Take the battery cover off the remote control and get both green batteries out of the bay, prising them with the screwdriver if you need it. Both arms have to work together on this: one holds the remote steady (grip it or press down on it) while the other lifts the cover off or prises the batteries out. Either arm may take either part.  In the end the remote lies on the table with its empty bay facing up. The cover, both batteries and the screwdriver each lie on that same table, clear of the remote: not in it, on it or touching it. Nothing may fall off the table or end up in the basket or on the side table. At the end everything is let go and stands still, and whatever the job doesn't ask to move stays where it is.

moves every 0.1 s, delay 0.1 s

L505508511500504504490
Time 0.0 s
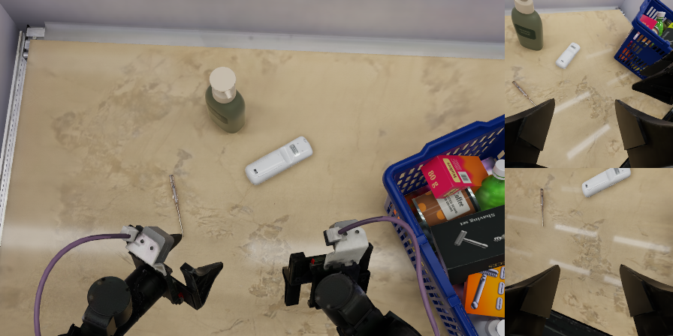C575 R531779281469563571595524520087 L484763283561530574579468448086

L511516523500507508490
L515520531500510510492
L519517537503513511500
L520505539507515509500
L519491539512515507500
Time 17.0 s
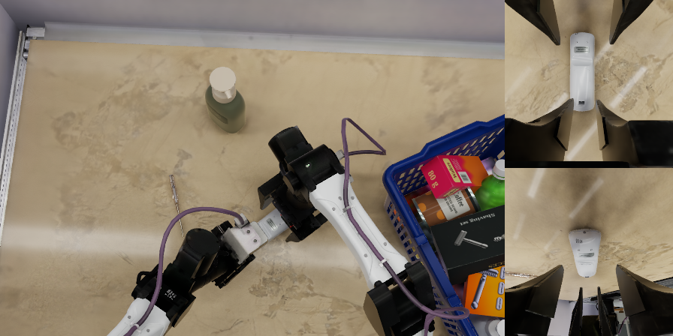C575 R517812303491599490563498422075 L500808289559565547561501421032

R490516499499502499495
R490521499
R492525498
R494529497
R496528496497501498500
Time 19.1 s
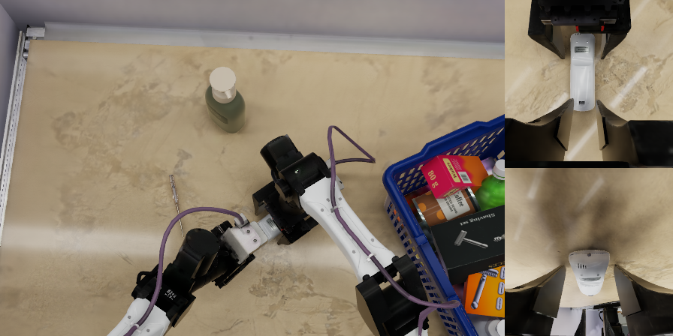C575 R514823302491599490562498421070 L500808289559565547561502421032

R501501500500501500460
R501501500500501500460
R501501500500500499460
R502501499499500499460
R502500499499500499460
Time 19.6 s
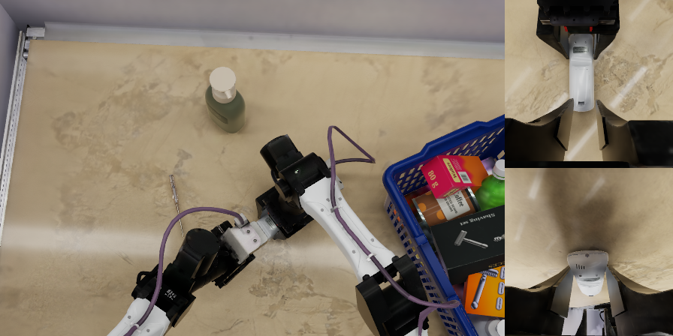C575 R514823302490599490562498421047 L500808289559565547561502421032

R501500500500500499460
R506510498499500496490
R510518497498500494490
R512522496497500492490
R514527495497500491490
R516531495496500490490
R518534494496500489490
R519536493496500488490
R521539493496500487490
R522541492495499486490
R524544492495499485490
R525546491495499485490
R525546491495499485490
R525546491495499485490
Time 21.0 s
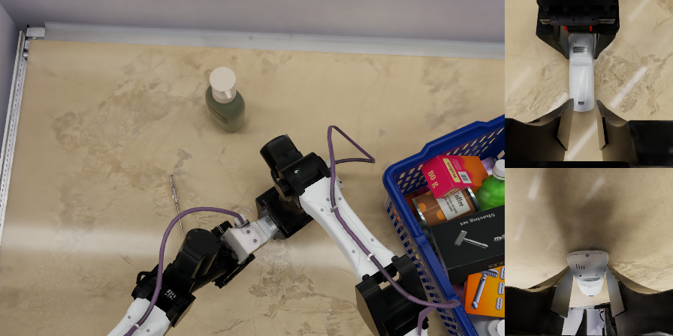C575 R514823302490599490562498421047 L500808289559565547562501421032

R525546491495499485490
R525546491495499485490
R525546491495499485490
R525546491495499485490
R525546491495499485490
R525546491495499485490
R525546491495499485490 L506504508501499499500
R525546491495499485490 L512508515
R525546491495499485490 L518511522502498499500
R525546491495499485490 L521506528503497498500
R525546491495499485490 L523492529506498495500
R525546491495499485490 L518495520506499496500
R525546491495499485490 L512499513505500497500
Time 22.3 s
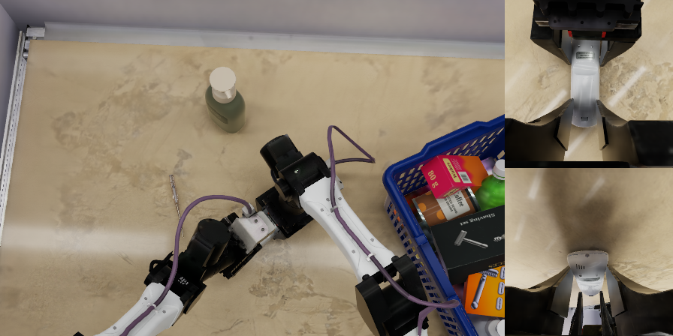C575 R514823302490599490562498421047 L503815294557567547564500423032

R525546491495499485490 L509502510504500498500
R525546491495499485490 L506504509504500498500
R525546491495500485490 L505505507503500499500
R525546491495500485490 L503506505
R525546491495500485490 L499508502501500502500
